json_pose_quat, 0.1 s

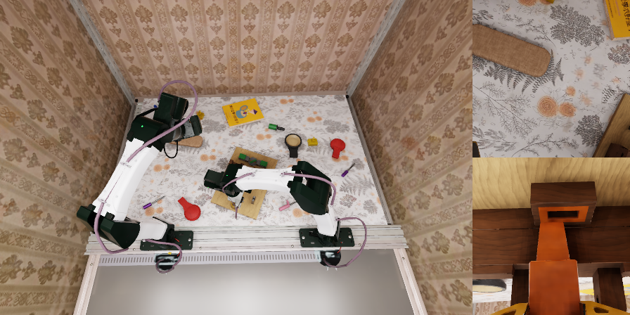R 231 -5 91, 59 -27 -76, 39 92 -2, 23. L 317 208 310, 64 -3 -77, 15 -98 16, 78. Camera -169 16 958, 49 2 -87, -1 -100 -3
{"right": {"position": [0.231, -0.005, 0.091], "rotation": [0.335, 0.184, 0.921, -0.077], "gripper": 0.023}, "left": {"position": [0.317, 0.208, 0.310], "rotation": [0.051, 0.935, 0.100, 0.337], "gripper": 0.078}}

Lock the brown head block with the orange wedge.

{"right": {"position": [0.233, 0.001, 0.084], "rotation": [0.337, 0.184, 0.921, -0.068], "gripper": 0.000}, "left": {"rotation": [0.050, 0.935, 0.099, 0.337]}}
